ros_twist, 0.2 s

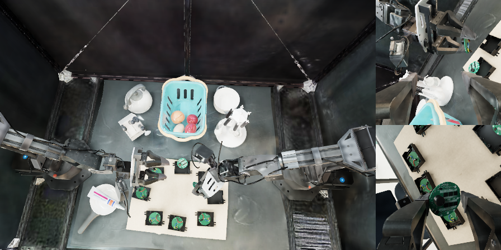R -81 -58 144, -21 59 -78, 68 -49 -55, 38. L -36 52 220, -5 -99 -16, -52 16 -84, 57. Camera -149 -20 959, 34 1 -94, 4 -100 1

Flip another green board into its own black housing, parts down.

right_twist: {linear: {x: 0.034, y: 0.060, z: 0.066}, angular: {x: 0.66, y: 0.00, z: -0.24}}
right_gripper: {position: 0.031}
left_twist: {linear: {x: 0.000, y: 0.000, z: 0.000}, angular: {x: 0.00, y: 0.00, z: 0.00}}
left_gripper: {position: 0.057}
